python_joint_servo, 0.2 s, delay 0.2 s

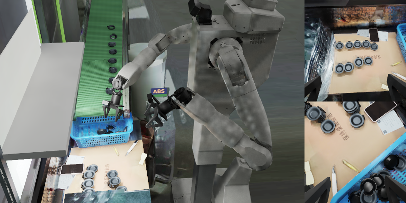R joints -51 -46 79 94 -55 -42 9, 587 -82 250, 28 46 -84, 82 -57 -4, 74. L joints -24 34 -1 -151 70 54 -59, 383 241 474, 79 1 -61, 1 -100 -1, 89. Torso joints -106. Base. Head -6 61. Camera 438 1463 1418, -5 -82 -56, -100 6 0
right.servo_j([-0.885, -0.808, 1.378, 1.640, -0.964, -0.728, 0.160])
right.gripper.move(0.074)
left.servo_j([-0.417, 0.597, -0.019, -2.633, 1.229, 0.947, -1.038])
left.gripper.move(0.089)
torso.move(-0.106)
base.move(0.000, 0.000, 0.000)
head.move(-0.100, 1.058)

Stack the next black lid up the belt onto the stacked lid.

right.servo_j([-0.938, -0.925, 1.400, 1.690, -1.003, -0.729, 0.173])
right.gripper.move(0.075)
